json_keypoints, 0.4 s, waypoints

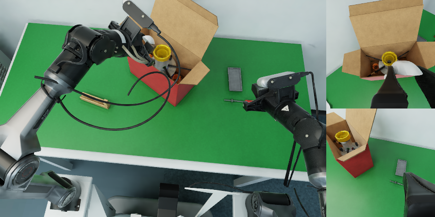R 296 -243 252, 77 27 -58, 32 -95 0, 0. L 380 71 318, 59 -41 -69, -67 -73 -13, 39. Camera -30 1 861, 38 2 -93, 7 -100 0
{"right": {"points": [203.1, -274.7, 321.3, 292.3, -233.4, 251.8, 298.8, -252.3, 251.7]}, "left": {"points": [309.0, 120.4, 401.2, 360.3, 49.0, 314.2, 399.8, 92.6, 322.0]}}

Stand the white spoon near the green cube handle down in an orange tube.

{"right": {"points": [202.3, -274.6, 323.7, 291.5, -233.3, 254.1, 297.9, -252.2, 254.0]}, "left": {"points": [308.4, 75.7, 387.5, 375.2, 3.1, 318.4, 387.4, 18.9, 316.6]}}
